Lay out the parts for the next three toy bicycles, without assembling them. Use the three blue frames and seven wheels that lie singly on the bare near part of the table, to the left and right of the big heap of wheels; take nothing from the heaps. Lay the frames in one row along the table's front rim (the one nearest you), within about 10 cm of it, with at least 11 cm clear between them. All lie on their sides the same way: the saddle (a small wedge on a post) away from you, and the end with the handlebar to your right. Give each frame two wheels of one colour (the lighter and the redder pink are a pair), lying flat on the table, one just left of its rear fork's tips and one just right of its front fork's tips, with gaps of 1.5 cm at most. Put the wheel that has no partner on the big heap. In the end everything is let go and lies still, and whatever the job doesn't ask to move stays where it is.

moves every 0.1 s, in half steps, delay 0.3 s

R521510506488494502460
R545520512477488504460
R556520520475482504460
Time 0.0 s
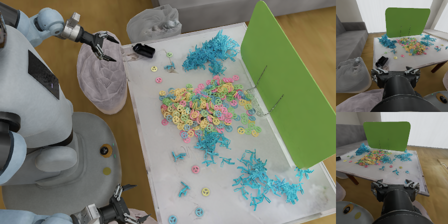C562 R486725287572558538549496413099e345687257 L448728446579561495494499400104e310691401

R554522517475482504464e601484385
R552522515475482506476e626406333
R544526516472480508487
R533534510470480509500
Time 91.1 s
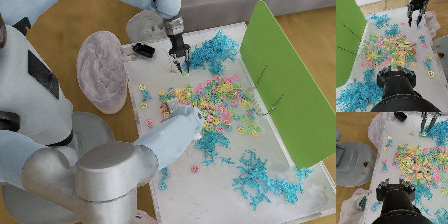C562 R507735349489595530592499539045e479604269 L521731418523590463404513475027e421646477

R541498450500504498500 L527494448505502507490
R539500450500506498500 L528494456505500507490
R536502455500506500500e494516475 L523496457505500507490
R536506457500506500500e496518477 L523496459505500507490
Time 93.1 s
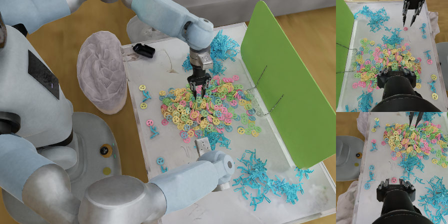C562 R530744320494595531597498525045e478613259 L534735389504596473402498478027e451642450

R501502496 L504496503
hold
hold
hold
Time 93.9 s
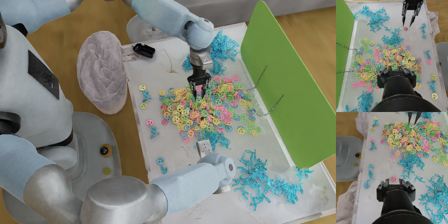C562 R530745320494595531597498524045e479614259 L534735389504596473402498478027e451640449

L498514500
L498514500e505490495
L498512500e505486493
L501508506
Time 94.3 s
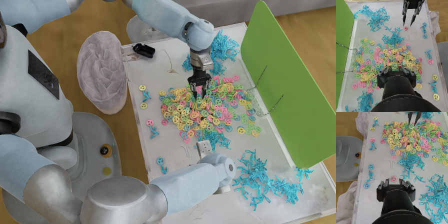C562 R530745319494595531597498524045e479614259 L534736388504596473402498478027e452640449

L503508505
L502508502
L500512500
L500512500
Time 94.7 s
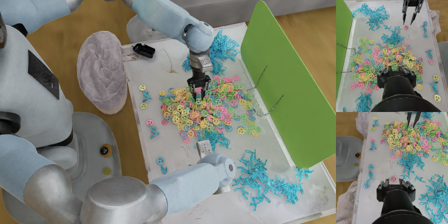C562 R530745319494595531597498524045e479614259 L534739389504596473402498478027e452640448

L498512500e505490493
L498514500e505490493
L500500500500500500490
hold
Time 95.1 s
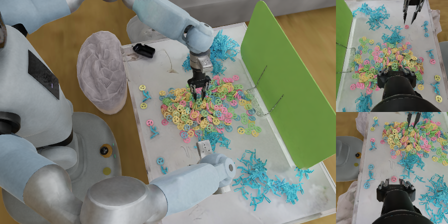C562 R530745319494595531597498524045e479614259 L535740388505596472402498478027e452640448

hold
hold
L500500502500500500514
L500498502500500500511
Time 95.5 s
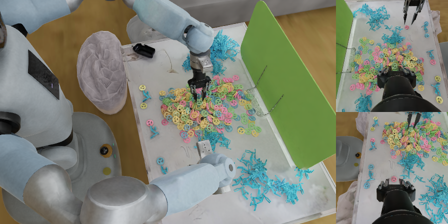C562 R530745319494595531597498524045e479614259 L535740388505596472402498478027e453639448

L500498502500500500509
hold
hold
hold
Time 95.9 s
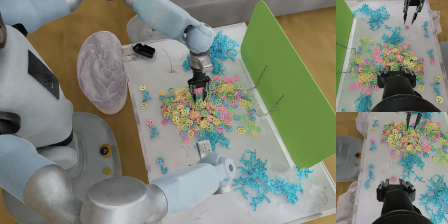C562 R530745319494595531597498524045e479614259 L534740388504596472402498478037e453638448

hold
R500510500
R500516500
R502518500
R504512503
R504512503
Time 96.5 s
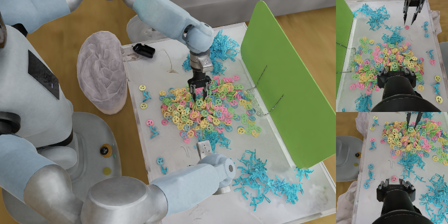C562 R530747319494595531597499524045e479615259 L535740388505596472402498478037e453638448

R502510502
R502508502
R501506504
R503506505
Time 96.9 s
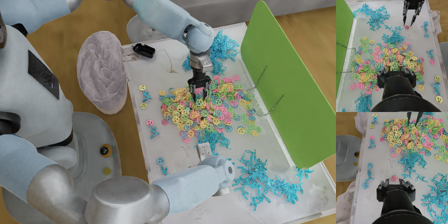C562 R530750319494595531597499523045e480616260 L535739388505596472402498478037e453638448

R501504504502500498473
R503500505502500498473
R499500504500500500480
R499500504500498500490
